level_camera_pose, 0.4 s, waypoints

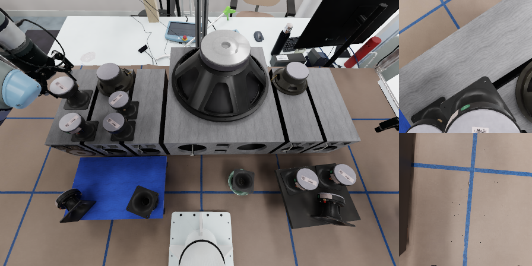R 817 624 284, 3 100 0, 100 -3 7, 88. L -471 456 366, 0 100 1, 49 0 87, 82. Camera 811, 1 92 39, 100 -1 0
R704656321503600500600497507088 L382614341500600501549500587082

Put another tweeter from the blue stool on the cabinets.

L382624341499600500549500587041
